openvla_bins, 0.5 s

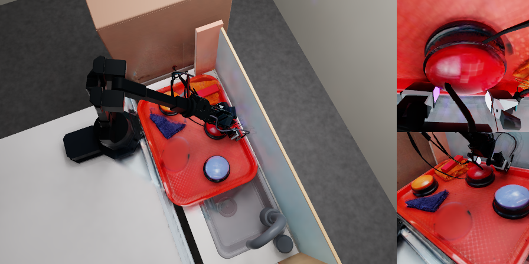R 98 -38 833, 48 4 88, -42 -86 27, 59. Camera 831, 0 -27 -96

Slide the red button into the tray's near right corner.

96 136 127 116 94 75 255
